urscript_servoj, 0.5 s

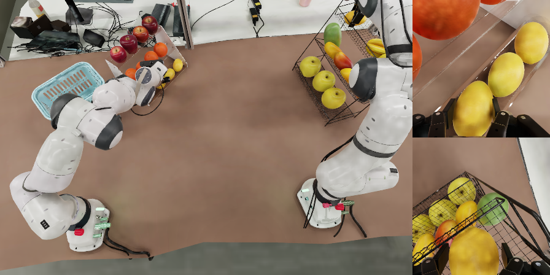R joints -5 24 -15 -73 3 104 -86, 688 -738 387, 11 -11 -99, 92 -37 14, 73. L joints -52 50 25 -100 -6 176 -33, 698 191 42, 54 -4 -84, -1 -100 4, 56. Camera -160 -21 1158, 40 -2 -92, -9 -100 -2
servoj([-0.0806, 0.4216, -0.2676, -1.2671, 0.0581, 1.8124, -1.5035]) # right
rq_move(46) # right
servoj([-0.9000, 0.8810, 0.4285, -1.7480, -0.1062, 3.0718, -0.5704]) # left
rq_move(96) # left

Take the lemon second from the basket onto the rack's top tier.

servoj([-0.0880, 0.4333, -0.2665, -1.2342, 0.0617, 1.7983, -1.5069]) # right
rq_move(47) # right
servoj([-0.9134, 0.8758, 0.4398, -1.7557, -0.1081, 3.0600, -0.5798]) # left
rq_move(212) # left
